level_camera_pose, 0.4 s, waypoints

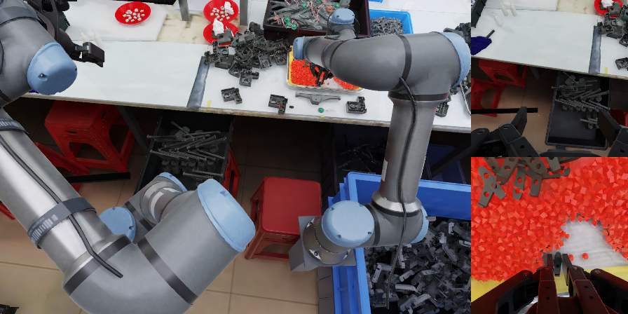R 368 923 888, 0 100 0, 98 0 -21, 14. L -396 504 551, -2 87 49, 100 1 2, 88. Camera 943, -1 88 48, 100 1 0
R592731472500600500598500479014 L401626388498587549600501502088

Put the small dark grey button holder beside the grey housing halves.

R592732472500600499598500479015
